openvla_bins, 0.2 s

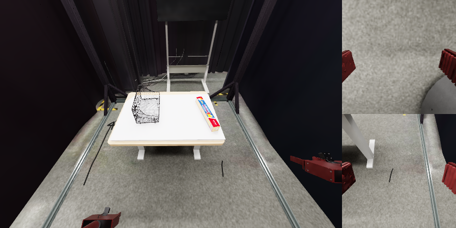R 620 210 538, 4 3 100, 100 1 -4, 92. L -378 643 742, 3 44 90, 100 -3 -2, 92. Base. Camera 673, -2 -70 -71

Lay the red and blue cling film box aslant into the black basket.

128 128 128 128 128 128 255 128 128 128 128 128 128 255 135 131 129
